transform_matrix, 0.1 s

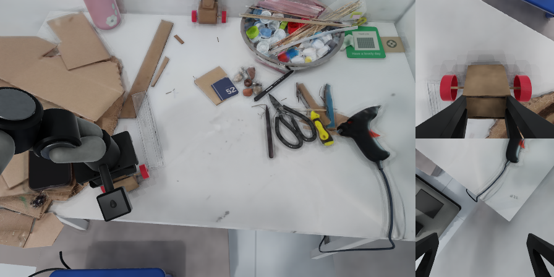R 361 -164 283, 30 2 -95, 62 -77 17, 89. L 460 337 52, 1 -2 -100, -44 90 -2, 35. Camera 274 135 575, 47 6 -88, 8 -100 -3
right matrix: 0.729 0.618 0.296 0.361 0.641 -0.767 0.024 -0.164 0.242 0.172 -0.955 0.283; gripper: 0.089
left matrix: -0.899 -0.437 0.009 0.460 -0.437 0.899 -0.020 0.337 0.001 -0.022 -1.000 0.052; gripper: 0.035

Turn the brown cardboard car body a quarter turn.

left matrix: -0.645 -0.764 0.006 0.459 -0.764 0.645 0.001 0.347 -0.005 -0.004 -1.000 0.057; gripper: 0.034
